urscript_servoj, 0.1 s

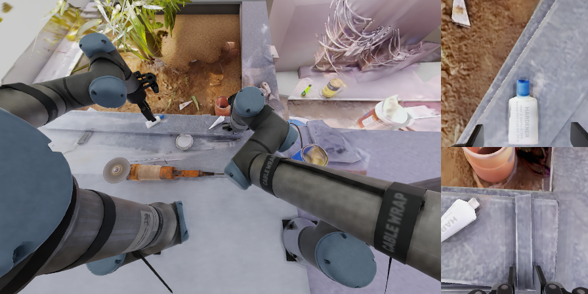R joints -38 -98 -128 -33 79 46, 441 -49 60, 26 2 -97, 7 -100 0, 23. L joints -69 -98 -116 -56 90 78, 496 352 97, 0 0 -100, -84 -54 0, 87. Camera 116 4 648, 37 3 -93, 3 -100 -2
servoj([-0.6704, -1.7092, -2.2399, -0.5826, 1.3819, 0.8007]) # right
rq_move(187) # right
servoj([-1.2082, -1.7020, -2.0317, -0.9800, 1.5750, 1.3625]) # left
rq_move(1) # left

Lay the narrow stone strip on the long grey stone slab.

servoj([-0.6702, -1.6997, -2.2403, -0.5918, 1.3819, 0.8009]) # right
rq_move(138) # right
